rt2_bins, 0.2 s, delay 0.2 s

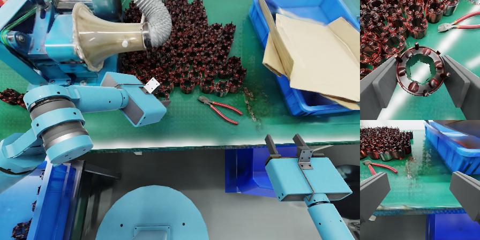R 373 -417 82, 92 1 -38, 1 -100 0, 72. L 505 -78 87, 43 -48 -76, -75 -67 -1, 46. Camera 248 -126 550, 37 -2 -93, -2 -100 1

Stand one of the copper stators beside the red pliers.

0 128 128 128 128 128 128 0 131 105 116 128 128 127 254
